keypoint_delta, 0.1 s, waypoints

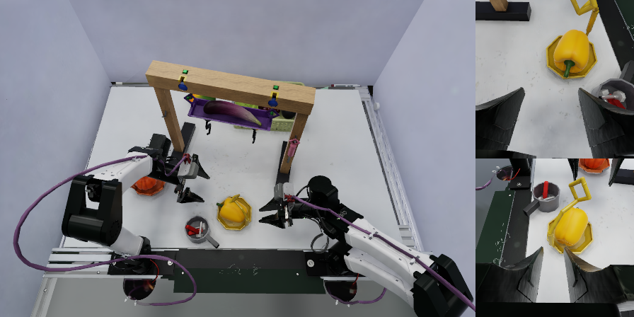R 85 827 291, -97 25 3, 3 2 100, 31. L -98 847 389, 93 36 -13, -16 4 -99, 80. Camera 944, 1 86 51, 100 -1 0

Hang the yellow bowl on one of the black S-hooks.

R500500499499500507500500498 L458479475526493542480504553
